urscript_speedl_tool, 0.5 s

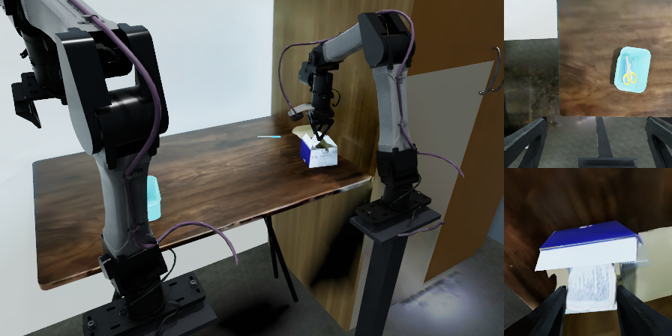R 212 452 1054, 0 100 0, -5 0 100, 43. L -356 241 641, -21 90 39, 88 0 48, 89. Camera 549, 0 48 88, 100 0 0

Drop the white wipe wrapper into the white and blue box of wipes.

speedl(in_tool([-0.001, 0.000, 0.005, -0.01, 0.01, 0.00]), a=5) # right
rq_move(89) # right
speedl(in_tool([0.000, 0.000, 0.000, 0.00, 0.00, 0.00]), a=5) # left
rq_move(1) # left
